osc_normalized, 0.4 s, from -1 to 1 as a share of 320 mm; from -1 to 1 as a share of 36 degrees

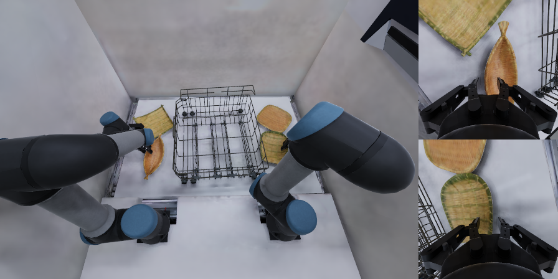R 376 -415 45, 12 32 -94, -33 -88 -34, 45. L 389 396 45, -9 -33 -94, -25 -91 34, 45. Camera -93 39 934, 53 -1 -85, -2 -100 -1

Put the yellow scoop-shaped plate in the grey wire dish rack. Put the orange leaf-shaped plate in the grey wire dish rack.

[-0.001, 0.002, -0.001, -0.003, 0.007, -0.008, 0.99, -0.001, 0.000, -0.002, -0.001, -0.001, -0.004, 1.00]
